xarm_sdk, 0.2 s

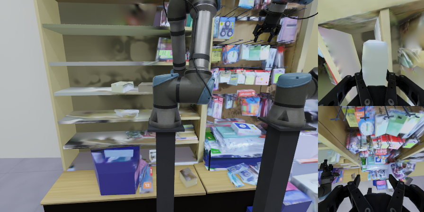R 371 -352 1025, 48 1 -88, 0 -100 0, 88. L 516 116 728, 98 19 2, -2 18 -98, 63. Camera -716 333 887, 97 -2 -25, -2 -100 0
right.set_servo_cartesian([370.9, -351.6, 1024.9, -179.7, -28.9, 0.1])
right.set_gripper_position(850)
left.set_servo_cartesian([516.0, 115.7, 728.3, -89.0, 10.2, -78.8])
left.set_gripper_position(615)

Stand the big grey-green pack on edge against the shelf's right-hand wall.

left.set_servo_cartesian([506.9, 109.6, 736.2, -88.1, 15.5, -78.5])
left.set_gripper_position(230)
